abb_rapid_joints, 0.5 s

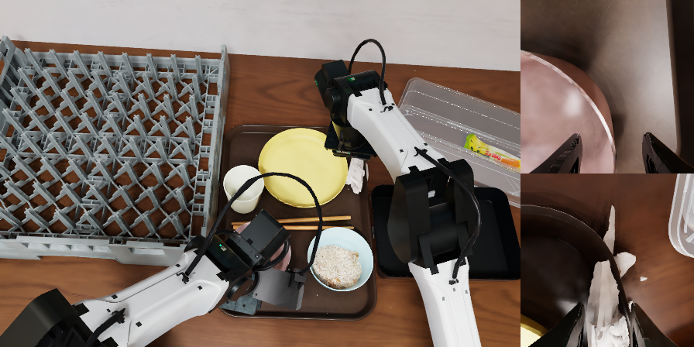R joints 22 150 132 -72 19 34, 494 -127 30, 12 -30 -95, -26 -93 26, 28. L joints -41 85 40 -32 1 59, 205 73 48, 17 -16 -97, -97 14 -19, 36. Camera 15 54 846, 46 2 -89, 7 -100 1
T_ROB_R: MoveAbsJ [21.8,149.8,132.2,-71.6,19.0,33.8], vmax, fine, tool0;
T_ROB_R: g_MoveTo 27.5;
T_ROB_L: MoveAbsJ [-40.9,85.0,40.1,-32.0,1.2,59.2], vmax, fine, tool0;
T_ROB_L: g_MoveTo 36.5;

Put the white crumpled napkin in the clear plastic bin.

T_ROB_R: MoveAbsJ [21.7,150.4,131.6,-70.6,18.5,33.4], vmax, fine, tool0;
T_ROB_R: g_MoveTo 26.2;
T_ROB_L: g_MoveTo 35.8;
